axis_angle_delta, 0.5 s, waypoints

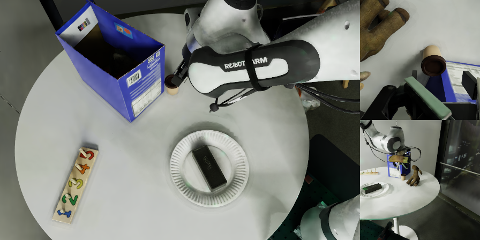R 586 56 116, 32 11 -94, -34 94 0, 67. Camera 213 383 798, 34 -29 -89, -64 -77 1

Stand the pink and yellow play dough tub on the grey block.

position: 1.1 0.5 -0.2; rotation: 0.43 -0.40 0.81 0.5; gripper: 6.8
